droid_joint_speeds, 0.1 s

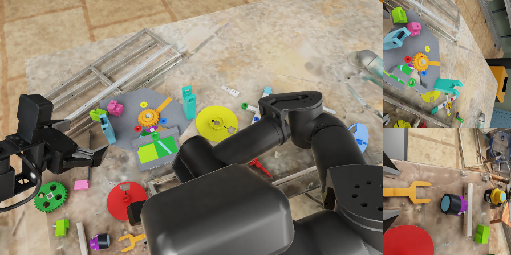R joints -67 -29 96 -128 -71 51 -15, 208 106 53, -1 61 -79, 100 3 0, 47. L joints -34 64 -2 -137 98 72 4, 382 142 328, 47 -67 -57, -82 -58 0, 107. Camera 12 44 877, 48 -18 -86, -35 -94 0

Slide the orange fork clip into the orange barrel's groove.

[0.03, 0.05, 0.03, 0.10, 0.03, -0.04, 0.06, 0.68, 0.00, 0.00, 0.00, 0.00, 0.00, 0.00, 0.00, 0.00]
